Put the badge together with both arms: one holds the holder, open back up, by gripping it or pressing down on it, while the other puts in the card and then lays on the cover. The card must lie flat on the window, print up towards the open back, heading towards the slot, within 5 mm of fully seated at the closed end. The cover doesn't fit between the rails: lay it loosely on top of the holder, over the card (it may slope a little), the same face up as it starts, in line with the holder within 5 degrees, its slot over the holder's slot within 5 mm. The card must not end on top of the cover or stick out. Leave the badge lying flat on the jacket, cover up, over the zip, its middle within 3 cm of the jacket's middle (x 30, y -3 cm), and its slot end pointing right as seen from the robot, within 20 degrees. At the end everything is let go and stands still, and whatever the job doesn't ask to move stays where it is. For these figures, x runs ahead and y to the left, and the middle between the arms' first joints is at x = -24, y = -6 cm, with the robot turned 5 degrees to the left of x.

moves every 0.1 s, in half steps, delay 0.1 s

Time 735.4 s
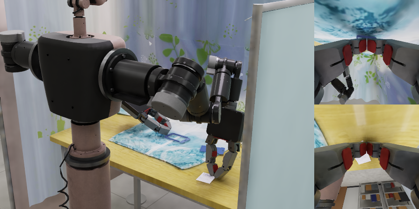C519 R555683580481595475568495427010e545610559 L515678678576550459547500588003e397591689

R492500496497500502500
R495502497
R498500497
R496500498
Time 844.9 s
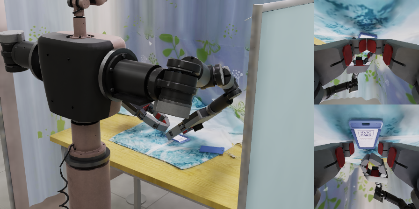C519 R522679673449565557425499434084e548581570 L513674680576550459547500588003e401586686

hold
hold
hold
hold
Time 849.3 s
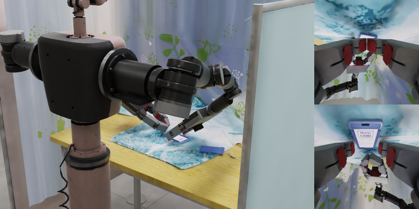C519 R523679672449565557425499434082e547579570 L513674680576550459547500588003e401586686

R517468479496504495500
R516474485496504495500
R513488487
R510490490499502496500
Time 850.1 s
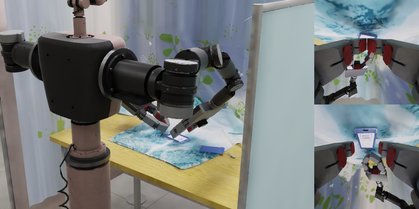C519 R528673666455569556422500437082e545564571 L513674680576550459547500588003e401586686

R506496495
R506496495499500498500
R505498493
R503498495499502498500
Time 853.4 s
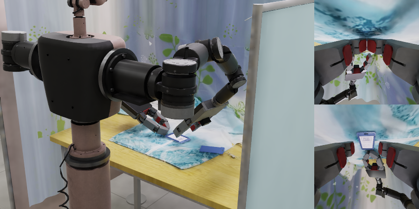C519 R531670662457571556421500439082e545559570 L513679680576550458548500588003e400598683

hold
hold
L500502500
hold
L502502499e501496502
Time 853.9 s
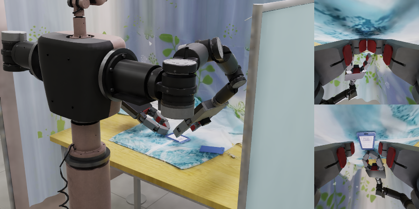C519 R531670662457571556421500439082e545559570 L513679680576550458548500588003e400598684

L499504498
L500502500
hold
L500502500
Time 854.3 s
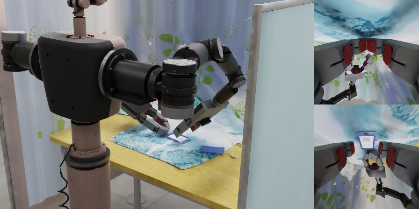C519 R531670662457571556421500439082e545559570 L513679681576550459548500588003e399598684

L500504500
hold
L500504500
L500504500
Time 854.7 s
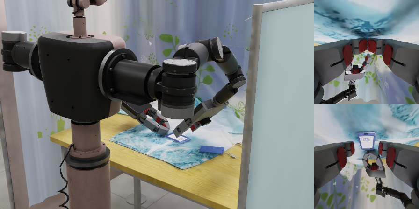C519 R531670662457571556421500439082e545559570 L513680681576550459548500588003e399599683

L500504500
L500504500
L500504500
L500500500
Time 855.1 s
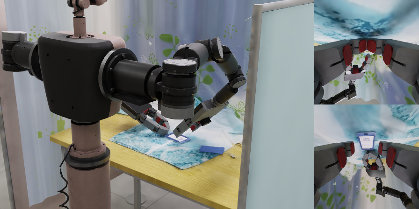C519 R531670662457571556421500439082e545559570 L513680681576549459547500588003e399600683

hold
hold
hold
L498504501
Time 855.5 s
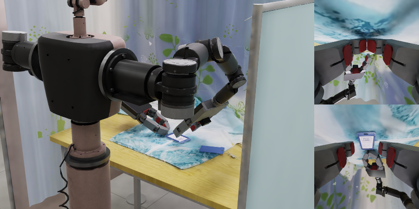C519 R531670662457571556421500439082e545559570 L513680681576549459547501588003e399601683

L500504500
hold
hold
hold
hold
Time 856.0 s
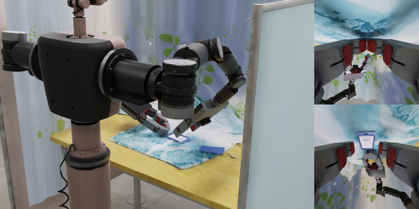C519 R531670662457571556421500439082e545559570 L513680681576549459547500588003e399601683

R501500502e498500501
R504500502497500500500e498502501
R508500501496502501500e503504500
R512498503496504501500e504506499
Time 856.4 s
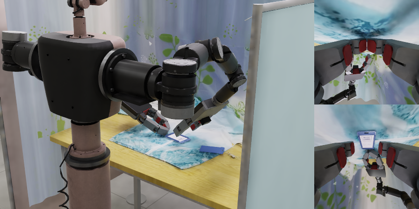C519 R532670663457571556421500439082e545559570 L513680681576549459547500588003e399601683

R517500505494504502500e506510501
R519500505492506503500e506514501
R524504501491506502500e506514501
R525502503491508502500e507516499
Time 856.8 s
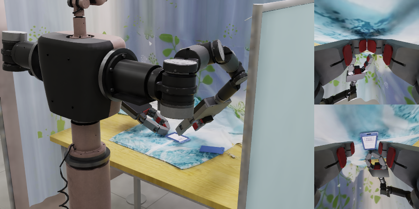C519 R535669664457573554419495442082e546561570 L513680681576549459547500588003e399601683

R528504500488508502500e509518498
R530504499487510500500e510520500
R532508498487510500500e509520498
R530506496486512501500e510526500
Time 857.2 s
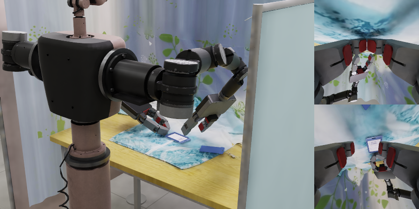C519 R541670664461577550415490449082e548565570 L513680681576549459547500588003e399601683

R535510493483514498500e510526500
R534510491483514498500e509526498
R532510492485514497500e512530498
R534512488483516495500e510528497
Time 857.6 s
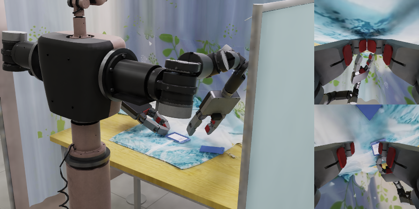C519 R549672662466583544410484460082e550571569 L513680681576549459547500588003e399601683

R533510487483518495500e510528497
R530510489485518494500e513528494
R528508490485520494500e519528492
R525506490487520493500e527528489
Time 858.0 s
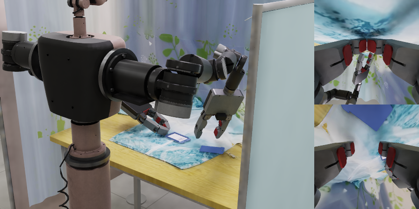C519 R557674659476589538404485476082e550577569 L513680681576549459547500588003e399601683

R524508489488520492500e532522485
R523516477486520488500e517522489
R519508482490520490500e508524494
R514504489493520491500e503524495
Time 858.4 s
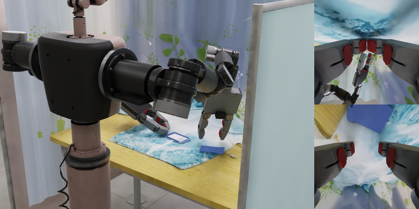C519 R562675657488593533401489494082e553583567 L513680681576549459547500588003e399601683

R513504490494522492500e502524496
R507500492497520492500e502524493
R502500493499518493500e504526492
R501500494499518493500e504524492
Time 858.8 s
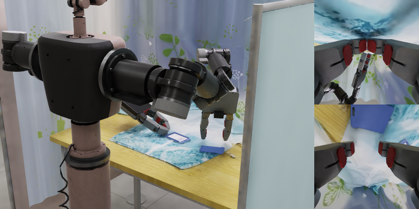C519 R564675656499595531401495511082e554588566 L513680681576549459547500588003e399601683

R499500493501518494500e501520494
R496496495502514496500e501520494
R493498495502512496500e499516496
R492498496502512496500e499512496
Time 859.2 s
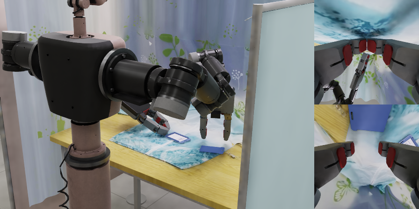C519 R565674655506595532403499523082e555592564 L513680681576549459547500588003e399601683

R493500495502510499500e500510497
R495500497502508499500e499508498
R493500498e499506498
R493500498e500504500
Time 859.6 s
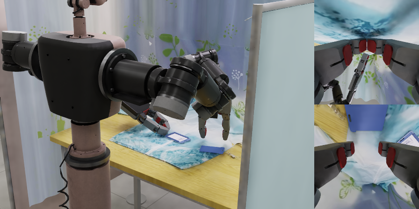C519 R564673654510594533405500530082e555594563 L513680681576549459547500588003e399601683

R496502498e500502500
R496502498
R496502498
R496502498
hold
R498506497500502500460
R499510496500502500460
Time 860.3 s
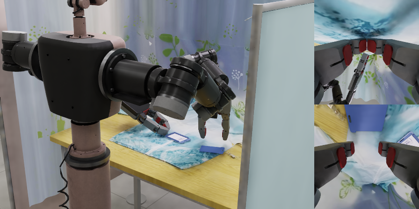C519 R564673654511594533405500531061e555595563 L513680681576549459547500588003e399601683

R499512493500500500486
R501510494500500500490
R501510494500500500510
R499508496e490518497
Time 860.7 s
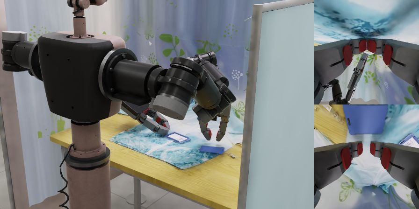C519 R564676653511594533405500531022e555597562 L513680681576549459547500588003e399601683

R499508496e489518499
R495508497
R498506497
R500504497
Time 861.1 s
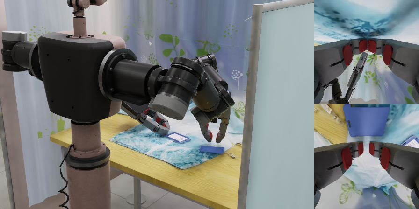C519 R564677652511594533405500531023e554600561 L513680681576549459547500588003e399601683

R500504497500500500505
R500504497
R499504498
R500504497500498500505
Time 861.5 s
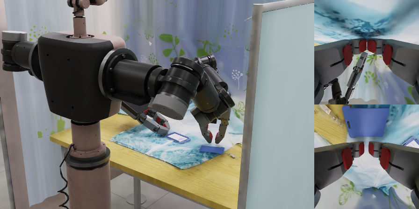C519 R563678652511594533405500531025e554601561 L513680681576549459547500588003e399601683

R499506496
R500506497e493510501
R499504498e491510502
R496504498
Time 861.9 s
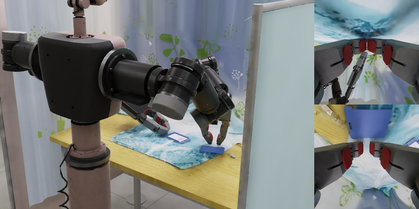C519 R564679651511594533405501531027e554602560 L513680681576549459547500588003e399601683

R498504497
R500504497
R500502500500500500506
hold
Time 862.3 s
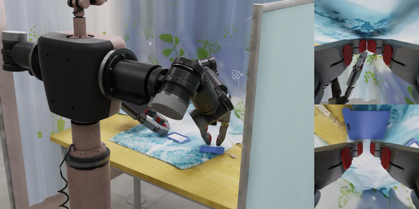C519 R563680651511594533405500531028e553603560 L513680681576549459547500588003e399601683

hold
hold
hold
hold
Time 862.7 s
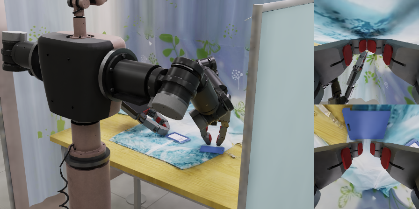C519 R563680651511594533405500531026e553603560 L513680681576549459547500588003e399601683

hold
hold
hold
hold
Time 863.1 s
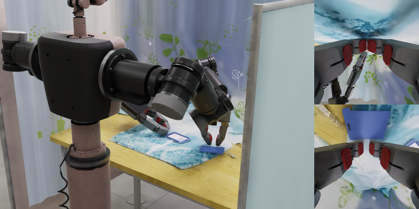C519 R563680651511594533405500531023e553603560 L513680681576549459547500588003e399601683

R500500500500500500505
hold
hold
R502500499500500500505
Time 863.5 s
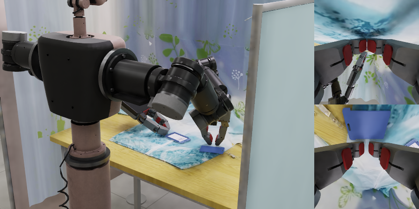C519 R563680651511594533405500531025e553603560 L513680681576549459547500588003e399601683

R500500500
hold
hold
hold
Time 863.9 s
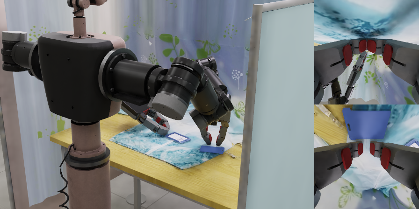C519 R563680651511594533405500531028e553603560 L513680681576549459547500588003e399601683

hold
hold
hold
hold
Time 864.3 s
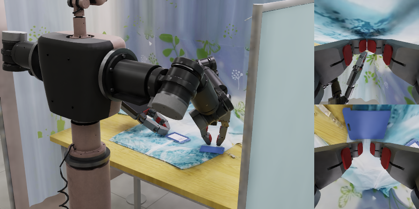C519 R564680651511594533405500531026e553603560 L513680681576549459547500588003e399601683

hold
R500500500500500500505
hold
hold
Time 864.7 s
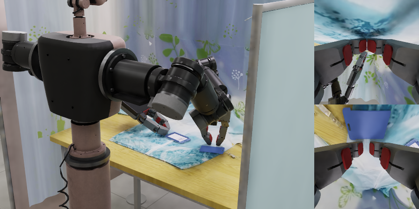C519 R564680651511594533405500531021e553603560 L513680681576549459547500588003e399601683

R500500500500500500506
hold
hold
hold
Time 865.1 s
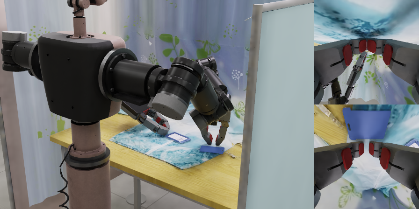C519 R564680651511594533405500531025e553603560 L513680681576549459547500588003e399601683

hold
hold
hold
hold
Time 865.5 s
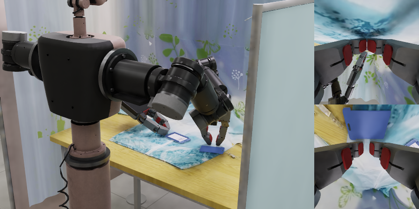C519 R564680651511594533405500531027e553603560 L513680681576549459547500588003e399601683

hold
hold
hold
hold
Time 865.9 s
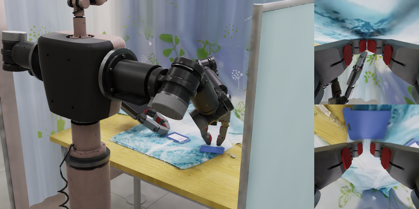C519 R564680651511594533405500531027e553603560 L513680681576549459547500588003e399601683

hold
R500500500500500500505
hold
hold
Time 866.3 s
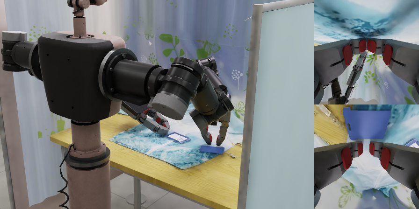C519 R564680651511594533405500531023e553603560 L513680681576549459547500588003e399601683

R500500500500500500505
hold
hold
hold
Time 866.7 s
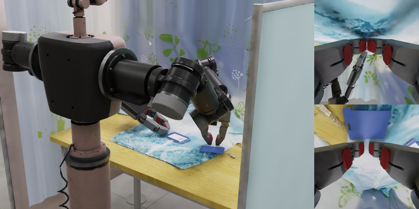C519 R564680651511594533405500531025e553603560 L513680681576549459547500588003e399601683

hold
hold
hold
hold
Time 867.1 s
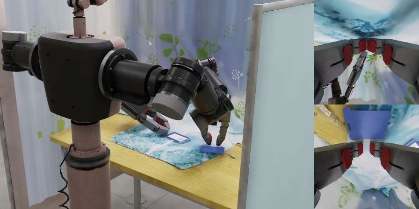C519 R564680651511594533405501531029e553603560 L513680681576549459547500588003e399601683

hold
hold
R500500500500500500505
hold
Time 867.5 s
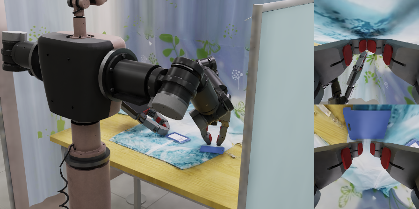C519 R564680651511594533405501531028e553603560 L513680681576549459547500588003e399601683

hold
R500500500500500500505
hold
hold
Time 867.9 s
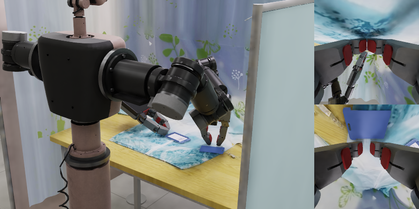C519 R564680651511594533405501531026e553603560 L513680681576549459547500588003e399601683

hold
hold
hold
hold
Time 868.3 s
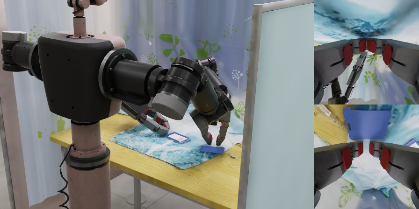C519 R564680651511594533405501531023e553603560 L513680681576549459547500588003e399601683

R500500500500500500505
hold
hold
R500500500500500500505
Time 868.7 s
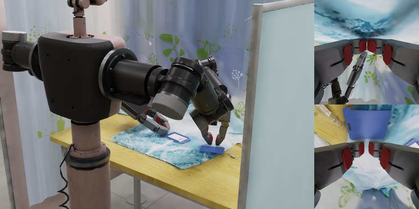C519 R564680651511594533405501531028e553603560 L513680681576549459547500588003e399601683

hold
hold
hold
hold
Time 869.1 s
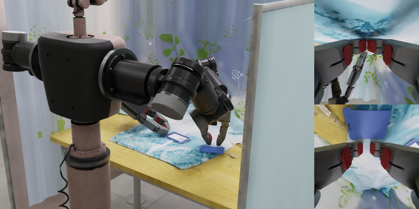C519 R564680651511594533405501531029e553603560 L513680681576549459547500588003e399601683

hold
hold
hold
hold
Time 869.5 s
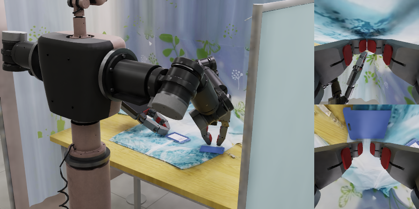C519 R564680651511594533405501531026e553603560 L513680681576549459547500588003e399601683

hold
R500500500500500500506
hold
R500498503e488506504
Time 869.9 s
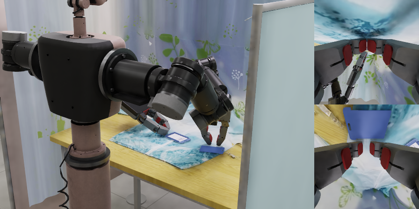C519 R564680651511594533405501531022e552604560 L513680681576549459547500588003e399601683

R502498503e463520511
R497502500e459524512
R493504498e478514505
hold
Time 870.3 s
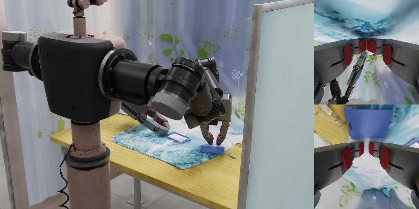C519 R564680651511594533405501531025e548606562 L513680681577549459547500588003e399601683

hold
hold
hold
hold
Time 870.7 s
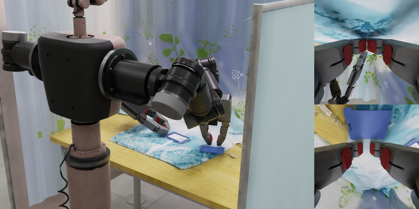C519 R564680651511594533405501531028e547607562 L513680681577549459547500588003e399601683

hold
hold
hold
hold
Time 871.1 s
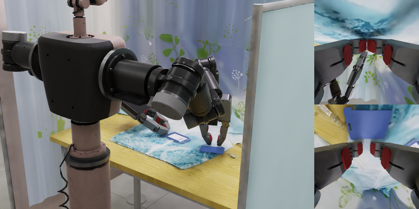C519 R564680651511594533405501531027e547607562 L513680681577549459547500588003e399601683

R500502500
R500502500500500500505
R500502500
hold
